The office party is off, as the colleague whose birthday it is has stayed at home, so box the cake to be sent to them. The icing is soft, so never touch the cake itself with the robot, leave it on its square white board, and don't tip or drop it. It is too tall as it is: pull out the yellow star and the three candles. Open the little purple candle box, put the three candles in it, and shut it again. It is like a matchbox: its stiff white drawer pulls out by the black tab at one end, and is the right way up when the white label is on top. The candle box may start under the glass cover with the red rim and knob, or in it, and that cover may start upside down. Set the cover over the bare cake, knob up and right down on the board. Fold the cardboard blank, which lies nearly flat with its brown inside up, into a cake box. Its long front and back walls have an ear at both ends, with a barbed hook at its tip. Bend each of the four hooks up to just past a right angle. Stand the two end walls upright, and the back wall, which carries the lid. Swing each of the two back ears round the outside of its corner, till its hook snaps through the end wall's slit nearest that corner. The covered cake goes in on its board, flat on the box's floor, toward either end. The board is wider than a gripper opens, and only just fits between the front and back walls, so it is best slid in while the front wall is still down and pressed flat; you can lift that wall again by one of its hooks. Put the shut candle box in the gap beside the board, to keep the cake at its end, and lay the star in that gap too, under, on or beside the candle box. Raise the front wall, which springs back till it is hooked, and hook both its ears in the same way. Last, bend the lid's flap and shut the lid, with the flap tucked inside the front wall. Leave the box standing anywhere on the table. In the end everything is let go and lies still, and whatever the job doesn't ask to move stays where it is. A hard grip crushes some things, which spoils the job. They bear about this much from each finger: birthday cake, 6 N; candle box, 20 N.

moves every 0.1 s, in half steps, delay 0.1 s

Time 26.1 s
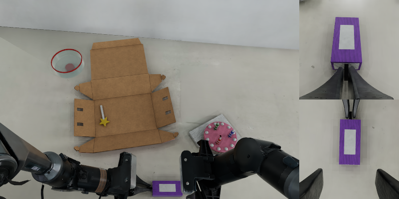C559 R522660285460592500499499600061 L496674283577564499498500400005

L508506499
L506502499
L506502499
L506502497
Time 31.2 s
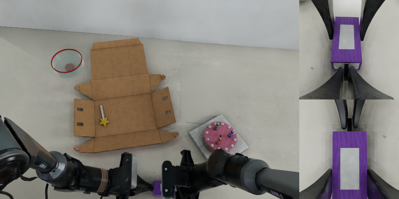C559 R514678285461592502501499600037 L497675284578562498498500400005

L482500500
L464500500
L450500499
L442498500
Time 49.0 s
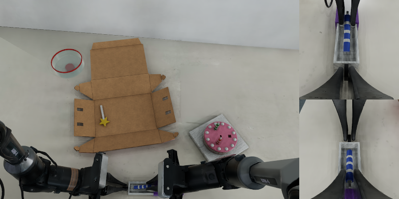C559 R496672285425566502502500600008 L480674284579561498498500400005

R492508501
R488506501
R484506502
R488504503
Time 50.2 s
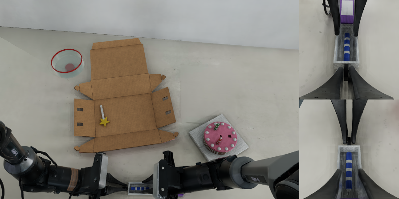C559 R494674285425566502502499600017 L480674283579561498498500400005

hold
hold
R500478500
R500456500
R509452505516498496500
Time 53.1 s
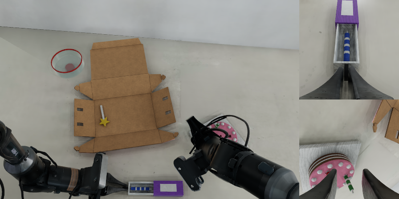C559 R534654312504587548441463572028 L480674283579561498498500400005

R566496522464510465500
R564500520459510470500
R560504516455508474500
R543504506468506485500
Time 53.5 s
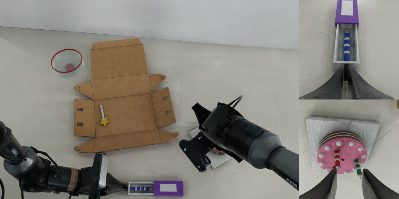C559 R543654317522592531440488579028 L480674283579561498498500400005

R526516495481504492500
R515524492492504497500
R511528493496504496500
R509522493
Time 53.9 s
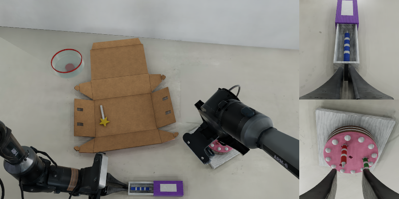C559 R547656317527594521440499580028 L480674283579561498498500400005

R510520495
R510518495
R512520495
R512520495
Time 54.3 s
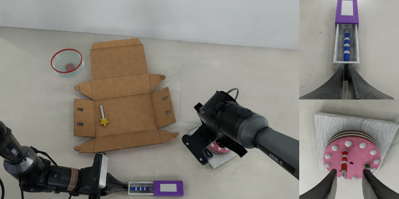C559 R547659317527594520441500581028 L480674284579561498498500400005

R512520495
R512518495
R512512495
R512508495
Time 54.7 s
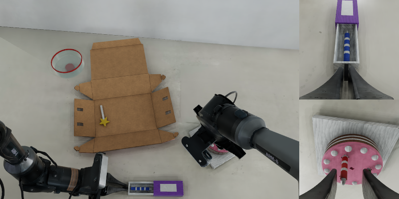C559 R547662317527594520441500581028 L480674284579561498498500400005

R512504495
R512504495
R512502495
R512502495
R510502495
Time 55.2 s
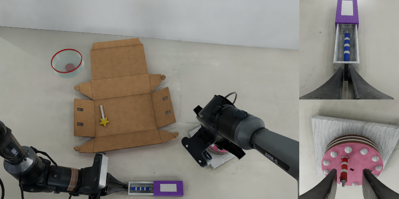C559 R547663317527594520441500581028 L480674284579561498498500400005

R506500497
R504500500
hold
hold
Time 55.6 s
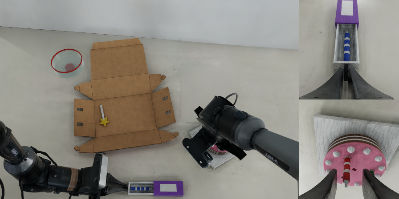C559 R548663317528594520441500581028 L480674284579561498498500400005

hold
hold
R502500498
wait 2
R502498498
R502498498500498502495
R500498500500498502495
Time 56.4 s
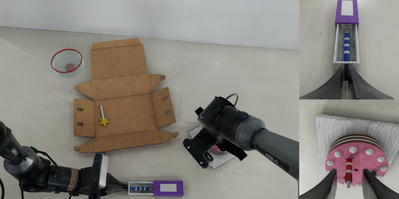C559 R548663316528594519441501581028 L480674284579561498498500400005

R498498502502500502490
R498496500502500502490
R498496500502500502490
R498496500500498500491
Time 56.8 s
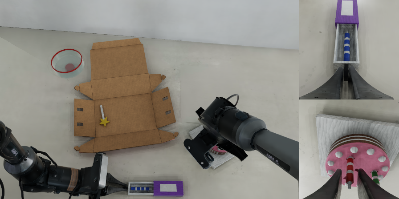C559 R549663316528594519441501581016 L480674284579561498498500400005

R498498500500498500493
R498498500500500500495
R498498500500500500495
R498498500500500500495
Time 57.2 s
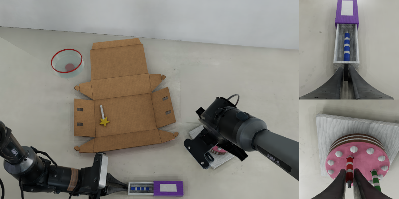C559 R549663316528594520441500581007 L480674284579561498498500400005

R498498500500500500495
R498486500500500500505
R498474500
R500466500
R500462500
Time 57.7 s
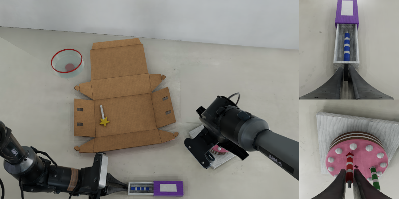C559 R549661316528594520441500581007 L480674284579561498498500400005

R487466493513498507500
R475472486527498513500
R460484478536496521500
R451496477539494526500
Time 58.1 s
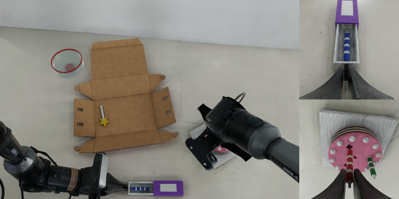C559 R547655315524593528441491580007 L480674284579561498498500400005

R448502477535494531500
R446504477534494535500
R441506476528494539500
R441506474524494544500
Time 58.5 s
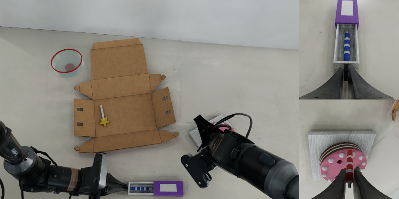C559 R539655310508588546442467574007 L480674284579561498498500400005

R439508474517496549500
R439508472513498549500
R437508470505498550500
R437508468499500550500
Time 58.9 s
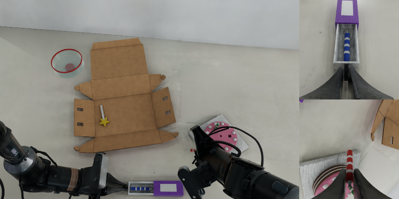C559 R530656306486583555452446569007 L480674284579561498498500400005

R439508468493500551500
R441510468489502549500
R443510467483502548500
R445510469476506547500
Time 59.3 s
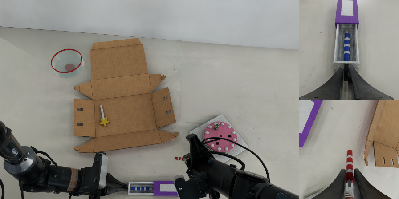C559 R521658301465578553466437570007 L480674284579561498498500400005

R449514471470506545500
R453518468464504542500
R454522464459502536500
R456522464459502534500
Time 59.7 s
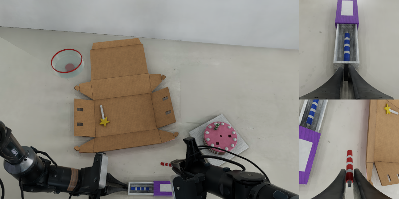C559 R512659297448573544483441579007 L480674284579561498498500400005

R458522466457504530500
R459520470457504530500
R459520472454504527500
R459516476454504527500
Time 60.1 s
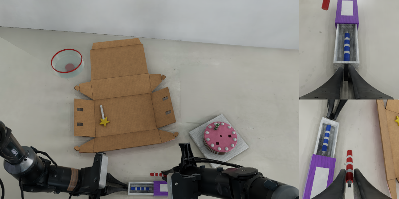C559 R506663291437572529494458591007 L480674284579561498498500400005

R460514478452504525500
R462514478452502523500
R466516481452502521500
R470520483452504519500
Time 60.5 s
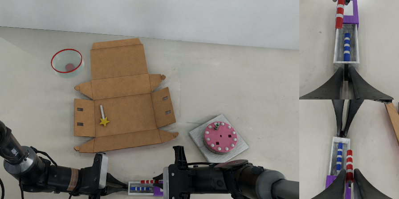C559 R500666287429569513500481598007 L480674284579561498498500400005

R477524488465504511500
R481524494480502506500
R488516499492500503500
R486516501
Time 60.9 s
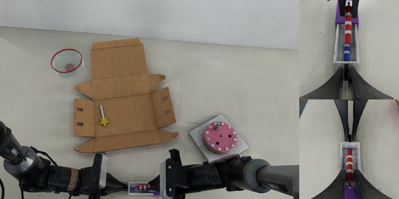C559 R498670285426567503502498600007 L480674284579561498498500400005

R486514501
R486516501
R488510501
R484508502
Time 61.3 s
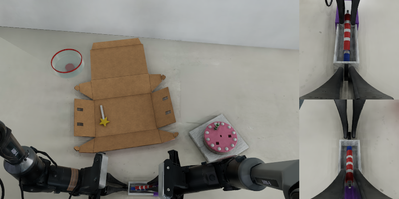C559 R497672285426567503502498600007 L480674284579561498498500400005

R480506500
R476508500
R482508500
R488508499
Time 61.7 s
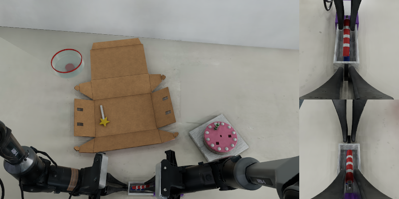C559 R495672285425566503502498600008 L480674284579561498498500400005

R494508499
R496508498
R496508498
R496508498
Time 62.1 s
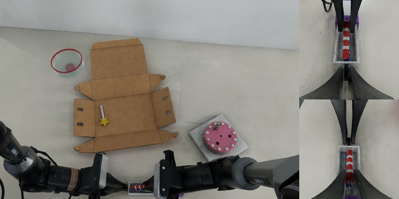C559 R494672285425566503502498600008 L480674284579561498498500400005

R498508498
R500506500
R502506500
R504506500
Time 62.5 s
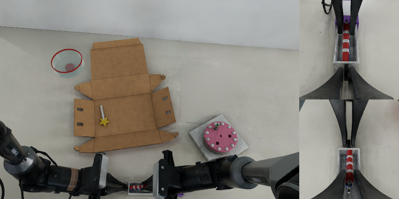C559 R493673285424565502502499600008 L480674283579562498498500400005

R504504500
R504504500
R504504500
R504504500
R502504500
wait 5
R502502500500500500514
R502502500500500500510
R498496498500500502505
R496490496
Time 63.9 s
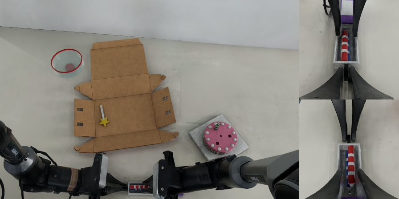C559 R494674285426567502503500600015 L480674284579562498498500400005

R496490498
R496492498
R496470498
R496448498
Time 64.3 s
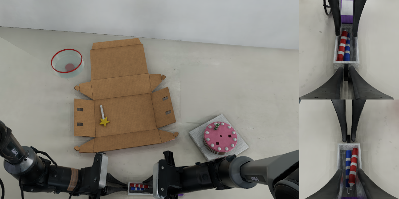C559 R494674285426567502503500600015 L480674284579561498498500400005

R505444506516498500500
R511450513532496495500
R520462524543496490500
R527470526545498486500
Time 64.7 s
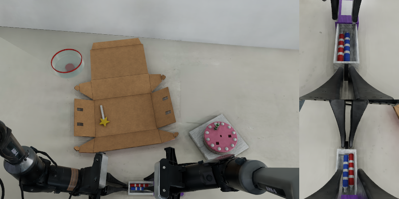C559 R495668286427568507501490599016 L480674284579561498498500400005

R531474531545500484500
R531474533544500482500
R534476535544498480500
R536476535542498478500
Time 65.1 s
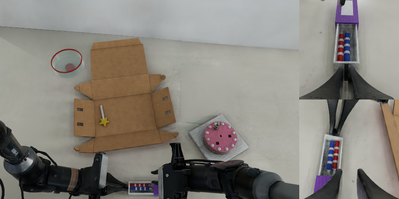C559 R501664291435572523496466594016 L480674284579561498498500400005

R540476536540498476514
R540476536540498474514
R542476538537498470507
R542478538535498466500
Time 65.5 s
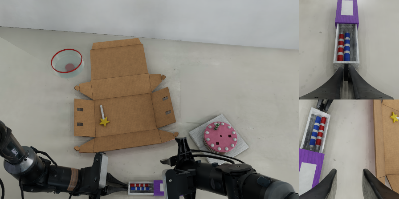C559 R508662297445575538486447584029 L480674284579561498498500400005

R544476540531500465500
R544472544529500465500
R543468548527498463500
R543468550522496460500
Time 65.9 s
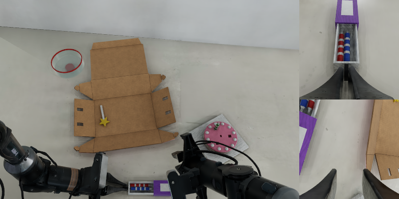C559 R516661302462578549473440575029 L480674284579561498498500400005

R545468550516496456500
R547470548510500457500
R549472545504502457500
R553476547500504456500
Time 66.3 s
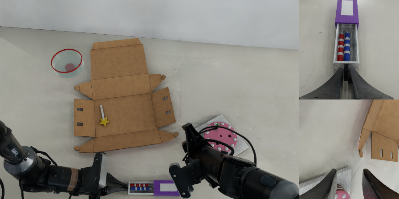C559 R524657309481581555455443569029 L480674284579561498498500400005

R555482547492504457500
R557484547486506457500
R559484547480506460500
R559484545476508462500
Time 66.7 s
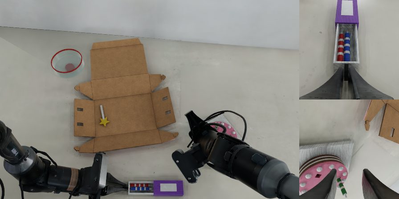C559 R533655316503586551443460572029 L480674284579561498498500400005

R559486545471508467500
R559488545465508471500
R556494541460506478500
R552498537460504484500
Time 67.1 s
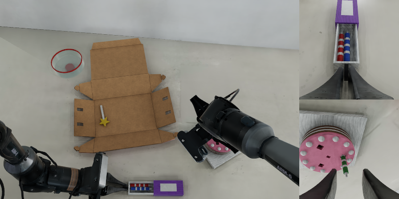C559 R543654324521591535440484578029 L480674284579561498498500400005

R537500525471504491500
R519512512483502496500
R507520505494502499500
R500524504
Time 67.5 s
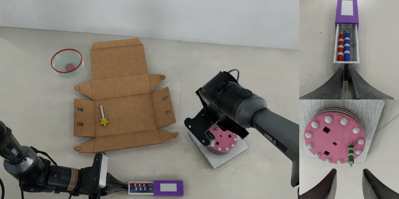C559 R549656327528594520440501580029 L480674284579561498498500400005

R499514506
R501514506
R501514506
R501518506
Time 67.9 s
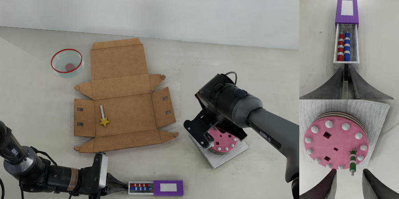C559 R549659326528594518440503580029 L480674284579561498498500400005

R501518506
R501516508
R503512508
R501508508
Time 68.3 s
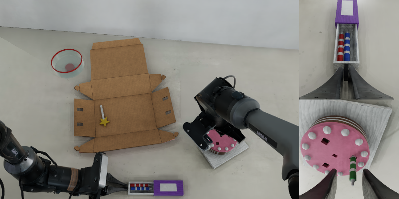C559 R548662326528594518440503580029 L480674284579561498498500400005

R503502508
R503500508
R503498506
R503498506
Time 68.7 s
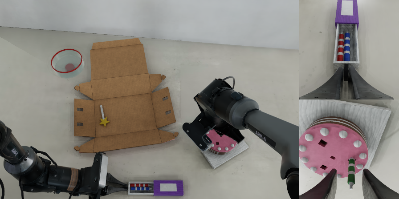C559 R548663327528594518440502580029 L480674284579561498498500400005

R503498506
R503498506
R502498504
hold
hold
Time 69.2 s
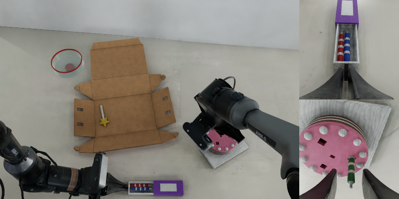C559 R549663327528594519441501581029 L480674284579561498498500400005

hold
R498500500
hold
R498500502
R496500502
R496500502500500500495
R496500502500500500495
R496500502500500500490
R496500502502500502490
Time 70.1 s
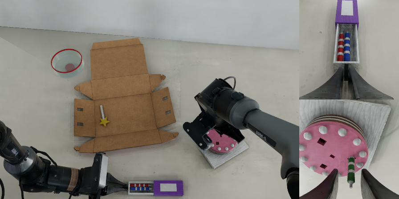C559 R549663327528594519441501581024 L480674284579561498498500400005

R496500502502500502490
R496500502500500500491
R498500500500500500493
R498500500500500500495
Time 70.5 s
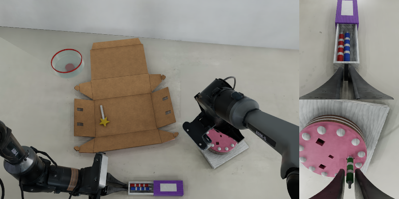C559 R549663327528594519441501581009 L480674284579561498498500400005

R498500502500500500495
R498500500500498500495
R498500500500500500495
R498488500500500500505
R500476500
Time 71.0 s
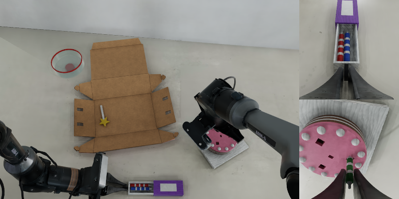C559 R548663327528594519441500581007 L480674284579561498498500400005

R500466500
R500458498
R491452493515500507500
R485448487529500511500
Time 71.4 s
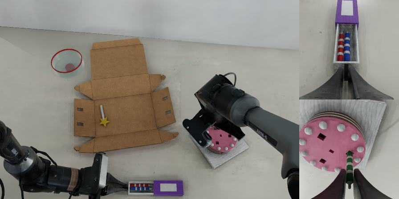C559 R548660328528594520442501581007 L480674284579561498498500400005

R472456477540500518500
R461468470542498522500
R454480464539496528500
R450484463537494533500
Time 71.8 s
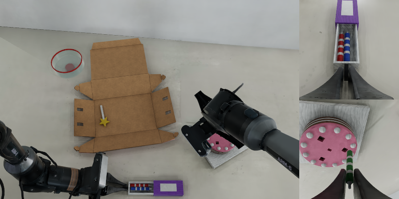C559 R544653324520590538442480579007 L480674284579561498498500400005

R448488461534494537500
R446492459530494539500
R446496457524494542500
R446498457518494544500
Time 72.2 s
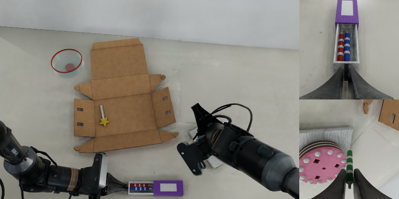C559 R536652318502584554446456571007 L480674284579561498498500400005

R446500457513494547500
R444500457507494550500
R443502455501496550500
R443502453497496551500
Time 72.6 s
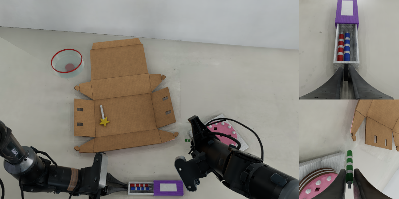C559 R527653311480579559457439567007 L480674284579561498498500400005

R445504453491498549500
R445506455487498548500
R448506457480500546500
R450506457474500545500
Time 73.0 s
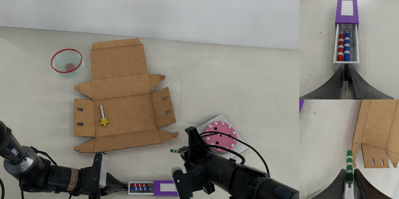C559 R518655304461574555472433569008 L480674284579561498498500400005

R454512456468500541500
R457520454463498536500
R461522456461500532500
R464522457459502530500
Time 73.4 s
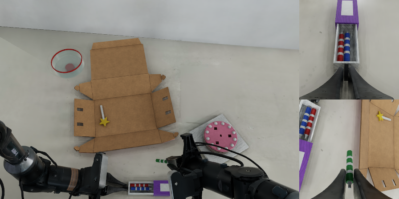C559 R509656298444570543486440579008 L480674284579561498498500400005

R466522461457502528500
R468522463456502526500
R470522465456502522500
R469520469456502522500
